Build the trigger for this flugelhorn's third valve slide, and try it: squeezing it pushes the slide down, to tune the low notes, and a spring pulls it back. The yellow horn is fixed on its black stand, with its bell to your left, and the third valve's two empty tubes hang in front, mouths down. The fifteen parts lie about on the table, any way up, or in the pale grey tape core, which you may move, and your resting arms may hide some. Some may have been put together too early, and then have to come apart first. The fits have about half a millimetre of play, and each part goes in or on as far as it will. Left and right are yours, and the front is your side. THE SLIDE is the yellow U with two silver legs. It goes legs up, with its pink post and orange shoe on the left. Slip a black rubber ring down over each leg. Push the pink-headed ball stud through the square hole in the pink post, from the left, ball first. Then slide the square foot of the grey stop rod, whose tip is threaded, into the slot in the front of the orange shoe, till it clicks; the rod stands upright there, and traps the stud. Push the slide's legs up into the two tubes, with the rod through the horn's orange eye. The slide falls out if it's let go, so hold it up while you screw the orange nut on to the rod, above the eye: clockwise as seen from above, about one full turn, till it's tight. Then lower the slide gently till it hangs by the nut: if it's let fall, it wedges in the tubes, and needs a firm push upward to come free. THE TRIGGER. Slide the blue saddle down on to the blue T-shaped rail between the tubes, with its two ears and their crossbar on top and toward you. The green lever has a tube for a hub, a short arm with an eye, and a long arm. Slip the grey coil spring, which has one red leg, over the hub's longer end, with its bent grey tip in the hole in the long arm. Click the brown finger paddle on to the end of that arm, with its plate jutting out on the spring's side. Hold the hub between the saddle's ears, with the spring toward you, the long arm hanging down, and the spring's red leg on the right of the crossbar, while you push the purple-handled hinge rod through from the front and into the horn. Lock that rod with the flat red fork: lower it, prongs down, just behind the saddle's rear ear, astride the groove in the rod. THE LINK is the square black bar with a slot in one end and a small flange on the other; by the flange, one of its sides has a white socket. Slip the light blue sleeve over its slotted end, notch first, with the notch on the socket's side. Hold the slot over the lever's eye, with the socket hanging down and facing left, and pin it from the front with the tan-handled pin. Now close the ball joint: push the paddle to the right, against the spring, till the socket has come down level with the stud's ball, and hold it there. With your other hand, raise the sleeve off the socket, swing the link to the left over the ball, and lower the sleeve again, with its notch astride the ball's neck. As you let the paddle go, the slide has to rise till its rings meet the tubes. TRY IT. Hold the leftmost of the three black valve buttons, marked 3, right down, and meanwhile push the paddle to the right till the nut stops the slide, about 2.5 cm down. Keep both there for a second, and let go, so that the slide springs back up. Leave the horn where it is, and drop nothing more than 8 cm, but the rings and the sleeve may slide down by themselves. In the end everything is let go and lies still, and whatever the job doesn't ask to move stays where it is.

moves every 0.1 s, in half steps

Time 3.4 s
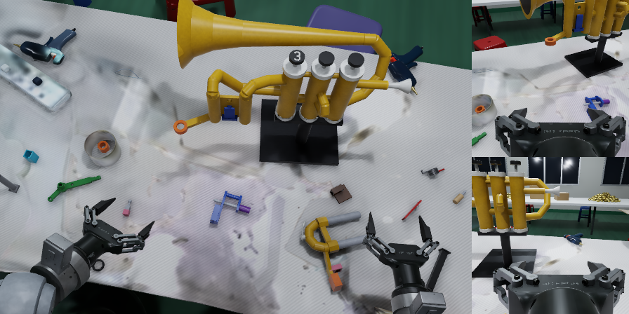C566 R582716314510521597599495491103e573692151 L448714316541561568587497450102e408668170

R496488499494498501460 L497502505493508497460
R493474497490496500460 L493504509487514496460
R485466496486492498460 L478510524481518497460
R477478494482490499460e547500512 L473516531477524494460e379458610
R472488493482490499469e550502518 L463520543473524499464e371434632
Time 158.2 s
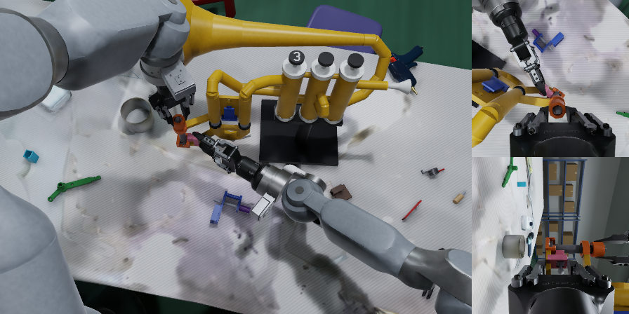C566 R473721363414498550499400496035e598684264 L467703357496600502415498447029e439568295

hold
R502500500500500500514 L498500500500500500514
R502500500500500500508 L498500500500500500512
R502500500500500500506 L498500500500500500510
hold
hold
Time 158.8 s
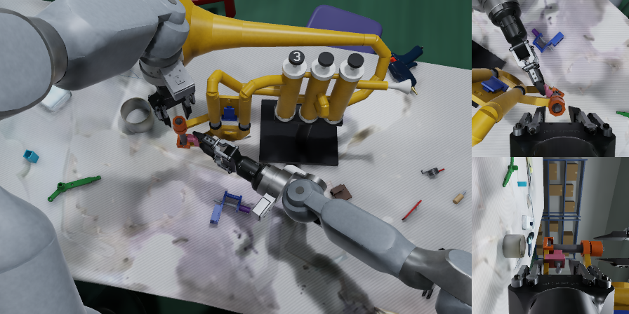C566 R473722363414499550499400496043e598684264 L467703357496600502415498447039e439568295

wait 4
R498502500
R498504500
R500506500
R498508498
R498510498
R496510499 Le486506502
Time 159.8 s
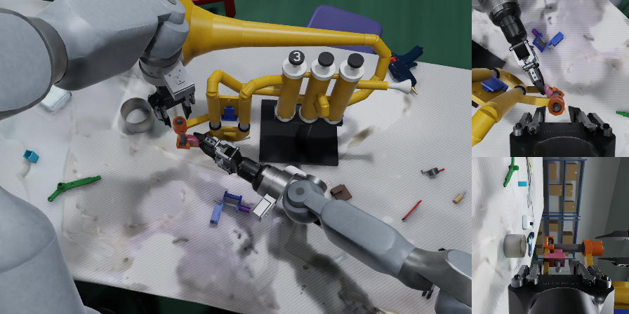C566 R473723363414498551500400496043e598684264 L466703357496600502415498447039e439568295

R496506501 Le486506502
R498506498 L504500499
R498504498
R498504498
R498504500
hold
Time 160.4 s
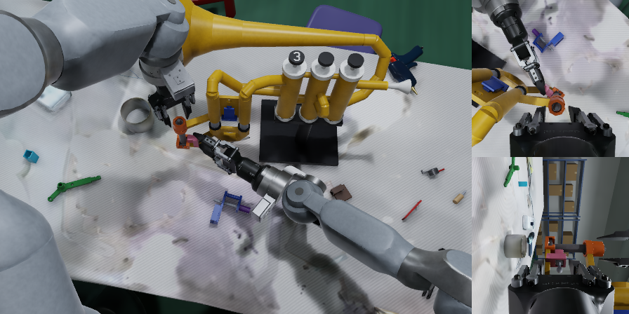C566 R473723363414498550499400496043e598684264 L467703357497600502415498447039e437568295

hold
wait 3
R524500484 L500486500
R545500470 L500470500
R565504462492502499489 L504458501
R564504458484504501489 L504456501500504500500
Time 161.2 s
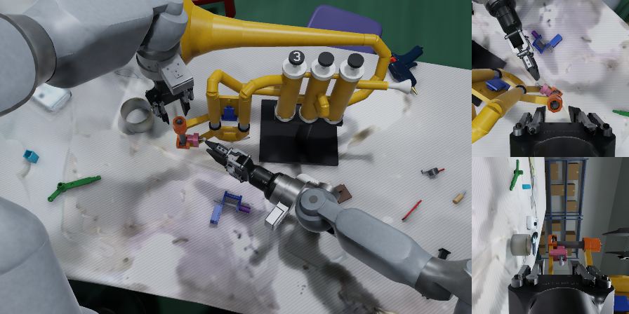C566 R482725357414501551499400500037e606683259 L466697357496600502415497447039e436566293

R556500460484504501492 L505458503e480494487
R550506463478506500500 L511472494502510502500e478496490
R551510465468508502500 L516484485502516502500
R547512465465508500500 L521504470498520500500
R541514468465506498500 L519520470498520502500
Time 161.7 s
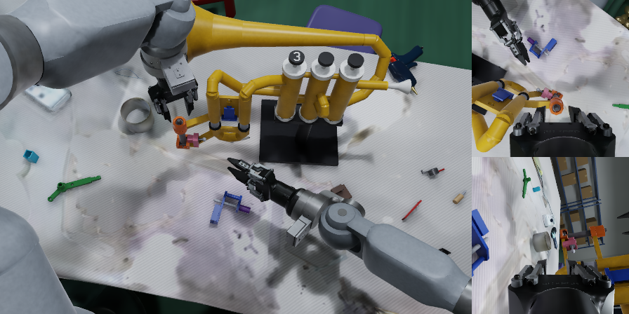C566 R494730347417516553499404527032e619679249 L469693354495600503409496458039e434565291

R536512471467506498500e531490468 L520534466498520502500
R535512478467508498500e525490471 L524540463498520502500e492514512
R533512478465508498500 L522546462498520502500e491518516
R531514478467508496500 L524548461498520502500
R529512483468508493500 L522548464498518502500
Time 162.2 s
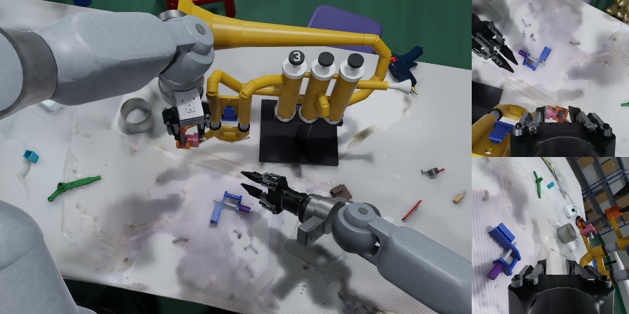C566 R502735339421534551498416554032e624676244 L473702347493600504404494473039e434567293

R525512481466508494500 L520548464498518502500
R526510485467508496500 L518548464498518502500
R526512485467508496500 L520548466498518502500e508522521
R526514487466510494500 L520550466498516502500e508524523
R524512488468510493500 L520550466498516502500
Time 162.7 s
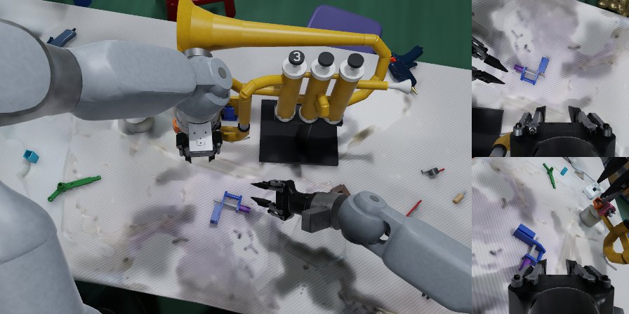C566 R509742332428556540500441581032e626673245 L478716339491599505401491490039e437572299

R520512488469510495500e497502505 L519550466498516502500
R518512489467510496500e493506507 L521550468498516502500
R517514491467512498500 L517550469498516502500
R519514493469514497500 L519550468498518502500
R519514493467514496500 L517550469498518502500
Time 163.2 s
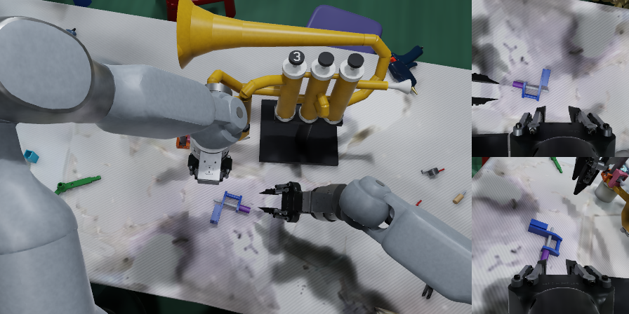C566 R513745326433568529506466594032e625673247 L481727332490599506401489503039e443578304

R517512493469514497500 L517548469498516502500e510538525
R511504502484510499500 L511530480498510502500e497530517
R510506500486508498500 L511526482498508500500
R508504497482510499500 L510526488500510500500
R508504501484510501500 L509528484500510500500
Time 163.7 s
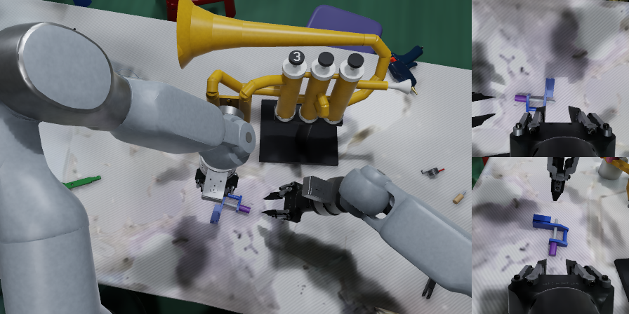C566 R516748323436575519515488598032e623673251 L484737327489599507402488515039e445585308

R506502501488506500500 L510520486500506502500
R506504501488506500500e498488514 L508516488498506502500e498522511
R505500503490508500500e500486514 L507514491498508500500e490522510
R509502505491506497500 L503512493500506500500
R504502501492504499500 L505510493
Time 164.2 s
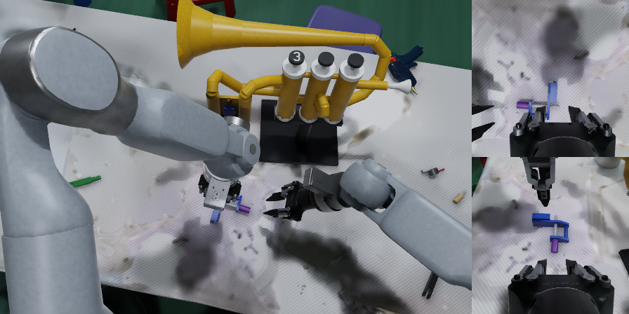C566 R517749323437576515520498598032e622672253 L485741325488599508403487520039e446589310

R502502502492506501500 L507510493500506500500
R504502501492506501500 L505512493498508500500
R502500502492506499500e502484514 L505510493e493518507
R502498502496504499500e502482514 L504506497e491514506
R503498504
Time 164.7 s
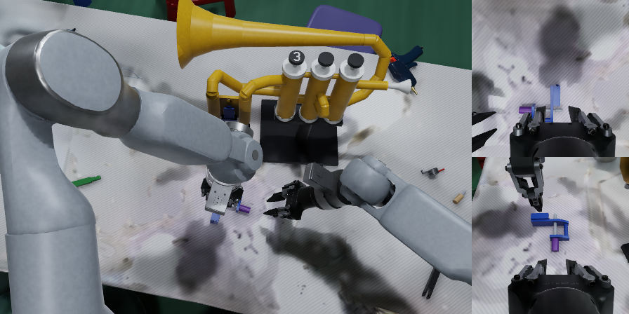C566 R517749322438577513524503597032e622670255 L486743324488599507404487524039e446592312

hold
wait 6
R480520503506500499500 L495528493502502500500
R461534507510500498500 L491550485
R449538497508500499500 L486554478502500500500
R469522499 L490530488
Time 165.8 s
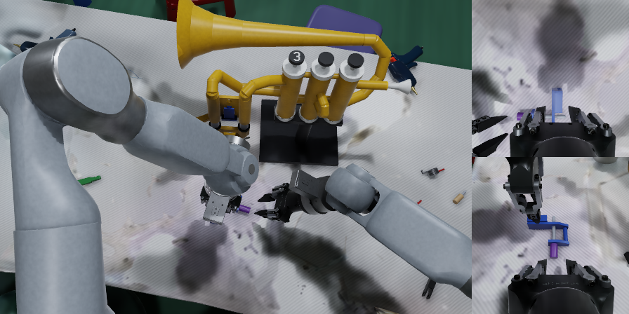C566 R511754324439577518525497597032e618674256 L486751322489599509404487524039e447597314

R480520499e491496516 L492524491e491526508
R483524505502500500500e489492520 L494526499e490532510
R483524505 L496528499
R484520503 L498520502
R486514502 L498516502
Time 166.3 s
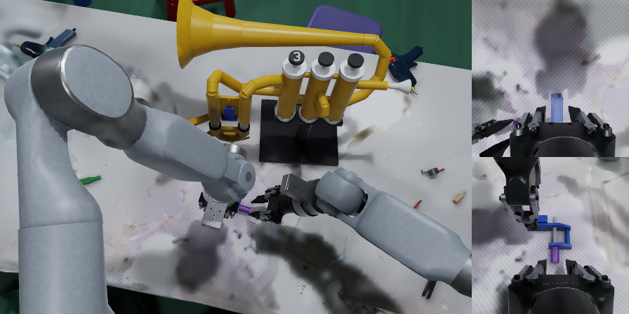C566 R507759325439577519525496597032e616674259 L485756321489599509404487524039e446602316

R488514500 L498514502
R490512502e495490515 L496514503
R490512502502500500500e495486517 L496514501
R492510503 L494512501e492518503
R490510502 L496512501e490518504
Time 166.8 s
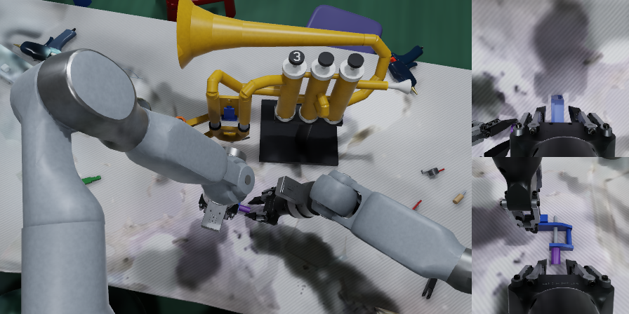C566 R505761325440577520525495597032e614673261 L484760321489599509404487524039e446605316

R492506501500498500468 L498506500500500500461
R496504501500500500468 L500502502500500500461
R496500499500500500480 L498500502500500500472
R496500501500500500485 L498500502502500500481
R496500499500500500485 L498500500502500500481
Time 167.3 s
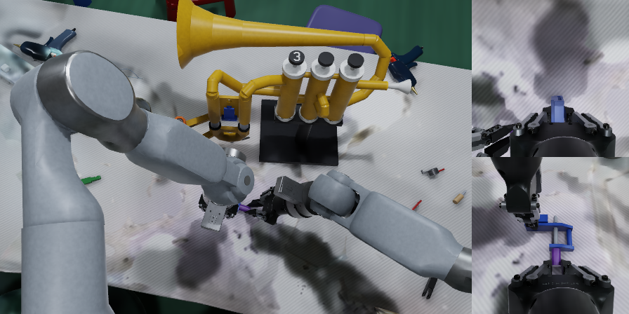C566 R505762325440577520525495597015e614673261 L484760321489599510404487525020e445606317

R496500499500500500485 L498500500500498500481
hold
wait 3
R502498498 L498496500
R506494497 L494492501
R510492498 L492490503
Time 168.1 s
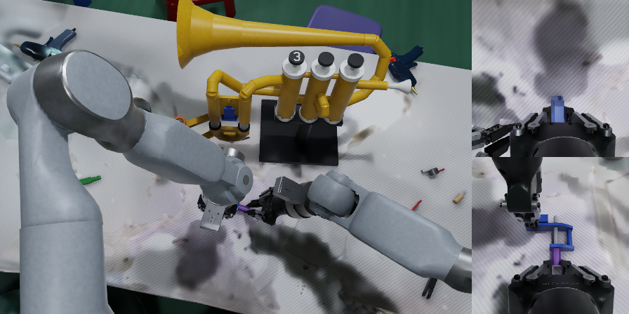C566 R504761325439577520525495597015e614673262 L483760321489599509404487524020e444606316

R514492498 L493488505
R512494498e512476508 L493492505
R512496498e512472512 L493494505
R516498499 L489494506
R518498497 L485494507
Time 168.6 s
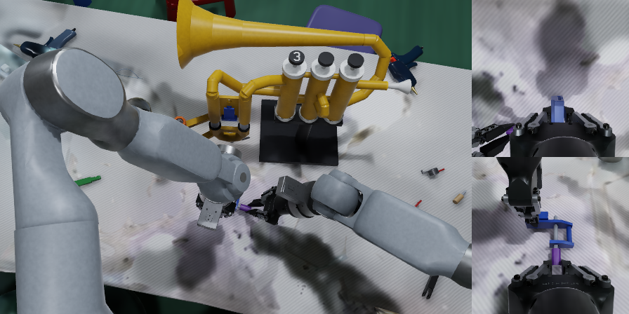C566 R505759325439577520525495597016e616669263 L483758321491599509404489524020e443604316

R500500500 L500500500500500500490
R500500500500500500490 L500500500
hold
R504500501
R504500501
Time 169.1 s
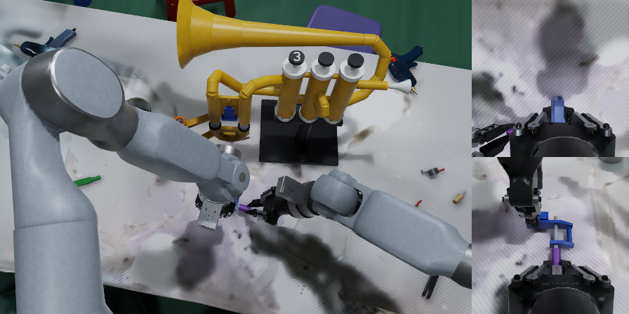C566 R505759324439577520525495597015e616669263 L483758321490599509404488524020e442604316

R504500501
R507502503 L500498500
R509502503 L500498498
R509502503
R509504503 L498500498
R513504502e508478509 L492500501
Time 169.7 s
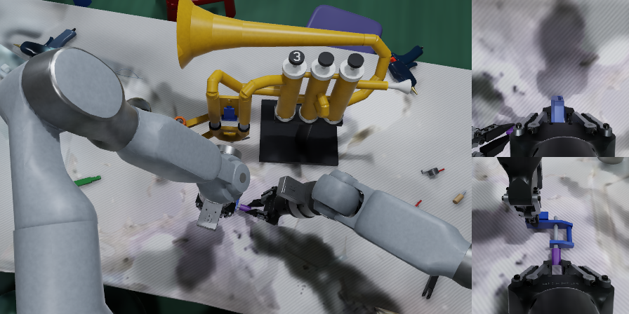C566 R505759324438576519525495597015e616669263 L483757321490599509404488524020e442604316

R516504499e510474508 L488498502
R520504501 L485498505
R524506498 L478500504
R526510498 L474500504
R528512497 L469500507
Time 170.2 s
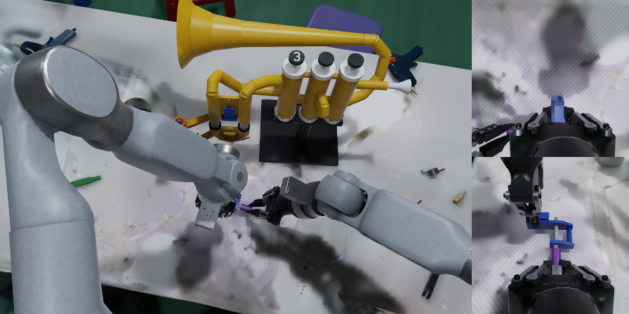C566 R506758324437575520524495597015e618666263 L484757321493599509404491525020e441603315

R500500500500500500490 L500500500500500500490
R500500500 L500500500
hold
hold
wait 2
R502498502 L498502498
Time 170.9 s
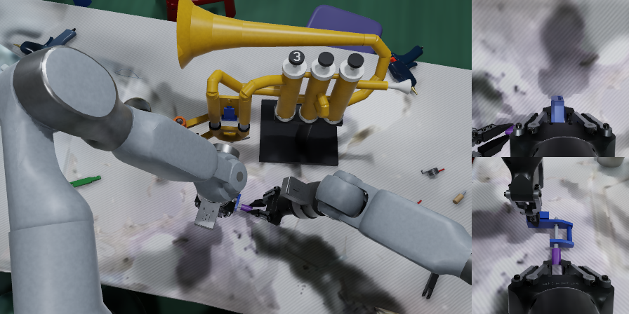C566 R506758324437575520524495597015e618666263 L483756321492599509404490525020e441603315

L496500499
R502500500 L496500499
R504498499
R504498501e504480510 L498500498
Re502480512
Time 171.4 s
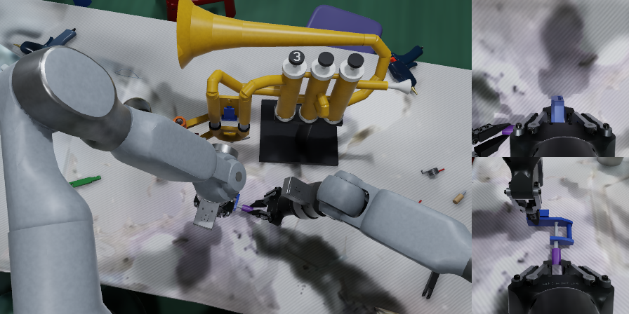C566 R507758324437575519524495597015e618664264 L482756321492599509404490525020e440603315

hold
hold
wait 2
R504498499 L494500501
R510498496 L489500504
R515500495 L485498505
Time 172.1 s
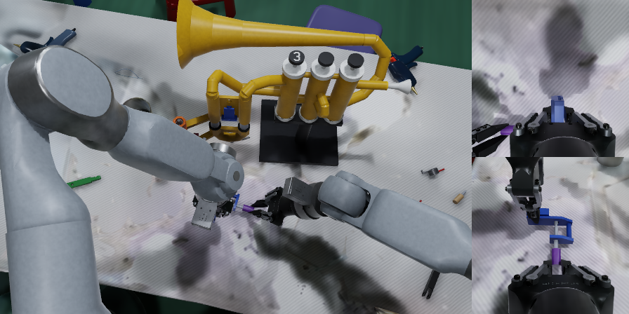C566 R507757324437575520524495597015e619663264 L482756321494599508404492525020e439603315

R518502497 L479500506
R516504497 L479502506
R515506495e509482503 L481502505
R513504496e507480505 L487500504
R514500498 L491498506
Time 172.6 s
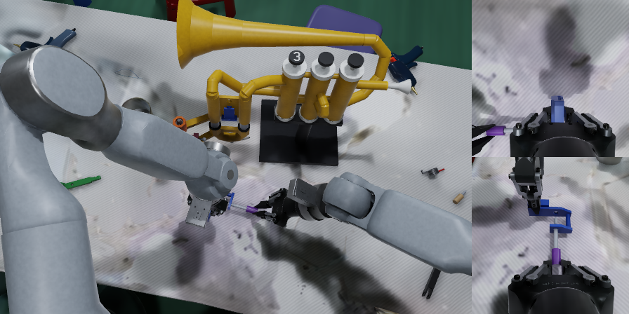C566 R509758323437575520524495597015e620660264 L479756322493599509404491525020e437602314

R512502498 L492498503
R508502497 L494500503
R508502497 L494500503
R508502497 L494500503
R506502499e503490504
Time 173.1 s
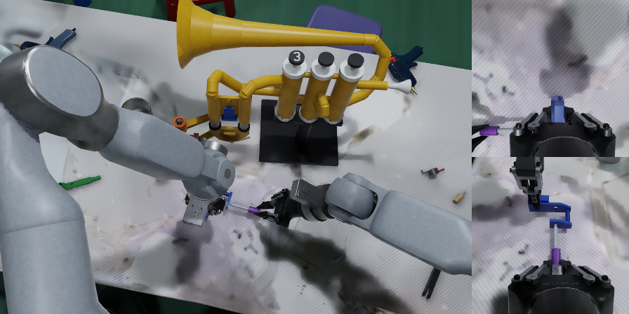C566 R511758323437575520524495597015e621660264 L477756322492599509404491525020e436602314

R504500499e503490504
hold
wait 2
R504500497 L496500503
R506500497 L492500503
R510502496 L490498504
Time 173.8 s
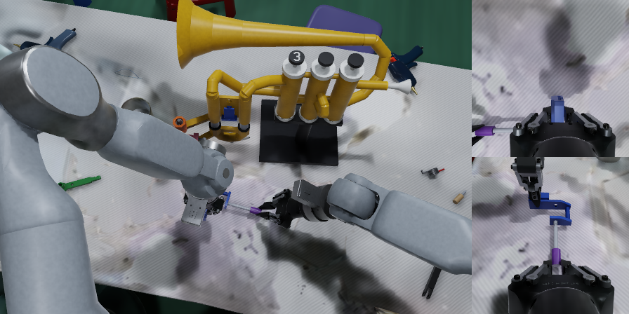C566 R512758322437575520524495597015e622659264 L476756323492599509404490525020e436602314

R511500496 L489498504
R513502494 L489498504
R513500496 L488500502
R510504496497500492490 L494500499
R508508499496500487490
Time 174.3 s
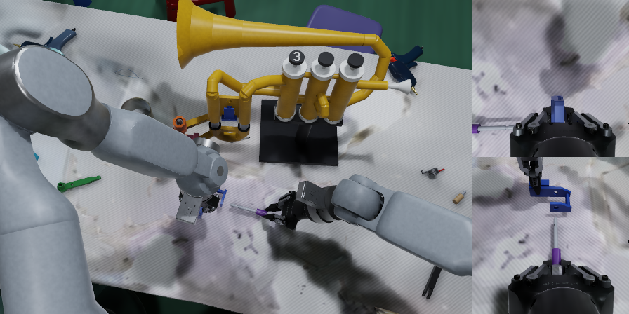C566 R516759321441578519525495597015e623657263 L474756324492599509404490525020e434601313

R500506500496500489490e483476531
R500508500494500489490e481472534
R504508501496498490490
R500506502
R502510500
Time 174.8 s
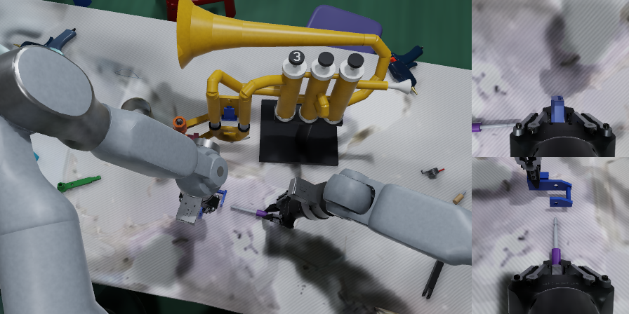C566 R516761321446583516524497597015e620654268 L474756323492599509404490525020e434601313

R500506500e494488511
R498504498e494488511
hold
hold
R496498503
R496498503
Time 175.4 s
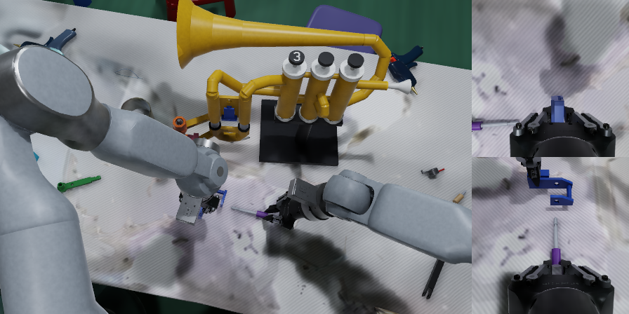C566 R516762321446583516524497597015e619653269 L474756323492599509404490525020e434601313

hold
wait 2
R500500500500500498514
R500500500500500498513
R500500500500500500511
hold
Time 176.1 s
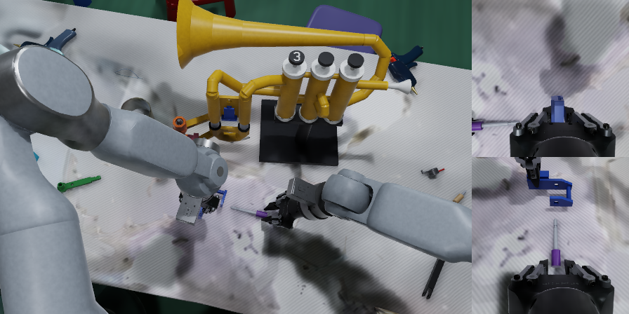C566 R516762321446583516524496597027e619652270 L474756323492599509404490525020e433600313

hold
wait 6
R508474499 L502480500500500498490
R513448496 L502460498499502496490
R507428495513494504500 L501456494497512484490
R498424488524488508500 L500464486496520474490
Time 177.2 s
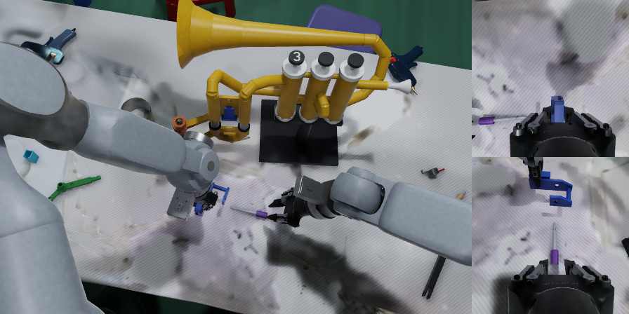C566 R519752321445581520522491597027e624648266 L475749323501600508405499531020e426596309

R488432478526484512500e541464467 L490472479494518475490
R481438473529482513500e537470465 L496476476494518475490
R478444469531482513500 L496478478494518475490
R478446467529482513500 L494480479493520473490
R474450468529482513500 L495480481495520472490e427514454
